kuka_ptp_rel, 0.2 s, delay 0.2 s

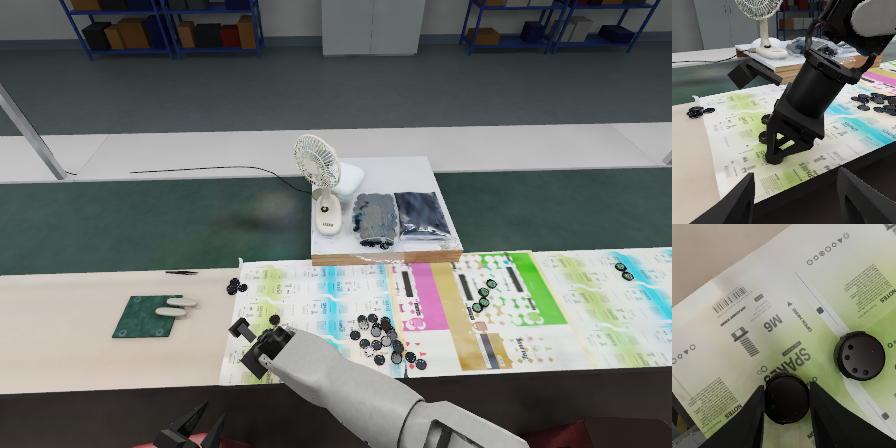R joints -30 4 66 52 -27 -42 2, 513 270 23, 25 41 -88, 82 -57 -4, 28. L joints -38 33 -3 -95 27 -30 18, 355 317 126, 90 -42 -9, -43 -91 0, 50. Torso joints -205. Base. Camera 158 62 900, 69 0 -72, 0 -100 0

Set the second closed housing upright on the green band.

R: PTP_REL {A1 0.01, A2 -0.28, A3 0.03, A4 -0.25, A5 0.00, A6 0.00, A7 0.00}
R: GRIP(48.6)
L: GRIP(50.4)
